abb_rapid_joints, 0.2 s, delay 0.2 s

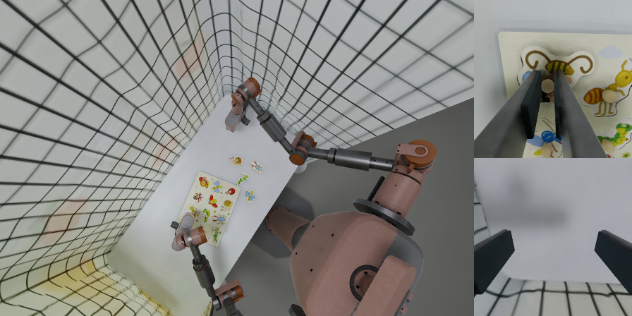R joints 149 -106 -67 -60 -31 112 166, 575 -273 88, 0 -1 -100, -5 100 -1, 78. L joints -113 -92 125 -99 -4 112 -49, 508 259 28, 17 3 -98, 22 -97 1, 11. Camera 398 -6 1213, 7 -11 -99, -83 -57 0
T_ROB_R: MoveAbsJ [149.1,-106.0,-66.6,-59.5,-31.1,112.4,165.5], vmax, fine, tool0;
T_ROB_R: g_MoveTo 77.6;
T_ROB_L: MoveAbsJ [-112.5,-92.3,125.3,-99.2,-4.2,111.6,-49.0], vmax, fine, tool0;
T_ROB_L: g_MoveTo 10.7;

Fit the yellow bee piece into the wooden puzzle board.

T_ROB_R: MoveAbsJ [149.9,-105.5,-66.3,-58.5,-31.0,112.3,165.4], vmax, fine, tool0;
T_ROB_R: g_MoveTo 77.8;
T_ROB_L: MoveAbsJ [-113.0,-90.6,126.9,-99.2,-6.5,111.3,-50.8], vmax, fine, tool0;
T_ROB_L: g_MoveTo 0.0;
